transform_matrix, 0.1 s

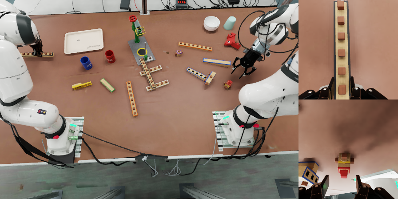R 285 -577 89, -50 50 -71, -70 -72 -1, 54. L 563 767 49, 3 26 -97, 100 -5 2, 32. Camera -257 11 1030, 39 -1 -92, -5 -100 -1
right matrix: 0.511 -0.696 -0.504 0.285 -0.489 -0.718 0.496 -0.577 -0.707 -0.007 -0.707 0.089; gripper: 0.054
left matrix: 0.041 0.999 0.032 0.563 0.965 -0.048 0.258 0.767 0.259 0.020 -0.966 0.049; gripper: 0.032

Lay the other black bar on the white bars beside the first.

right matrix: 0.510 -0.697 -0.503 0.285 -0.489 -0.717 0.498 -0.577 -0.708 -0.008 -0.706 0.089
left matrix: 0.047 0.999 0.014 0.557 0.965 -0.050 0.256 0.765 0.256 0.002 -0.967 0.112; gripper: 0.000
